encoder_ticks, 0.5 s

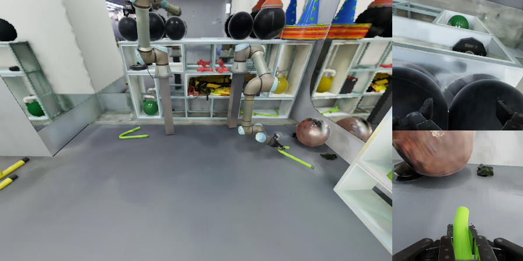R joints 261 28 53 -157 -32 74, -549 -648 44, -1 -86 -50, -100 1 0, 24. L joints 109 -115 106 -110 -100 18, 373 590 1046, 49 0 -87, 1 100 1, 88. Camera -1538 341 971, 83 -15 -54, -18 -98 -1
5021,2362,2650,265,1689,2895,24,3288,745,3255,794,915,2253,88

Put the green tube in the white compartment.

5030,2332,2773,227,1713,2758,0,3288,745,3255,794,915,2253,88
